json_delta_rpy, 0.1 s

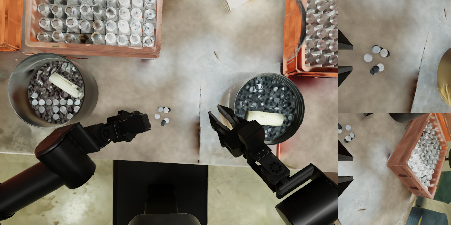R 286 -144 208, 62 46 -64, 59 -81 0, 23. L 258 77 67, 14 -51 -85, -96 -27 0, 26. Camera 301 15 867, -2 -4 -100, 1 -100 4

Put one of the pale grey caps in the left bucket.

{"right": {"position": {"x": 0.0, "y": -0.8, "z": -0.8}, "rotation": {"roll": -0.1, "pitch": 0.0, "yaw": -0.2}, "grip": 0.21}, "left": {"position": {"x": 2.7, "y": -7.2, "z": -0.9}, "rotation": {"roll": 0.0, "pitch": 0.1, "yaw": -1.7}, "grip": 0.24}}
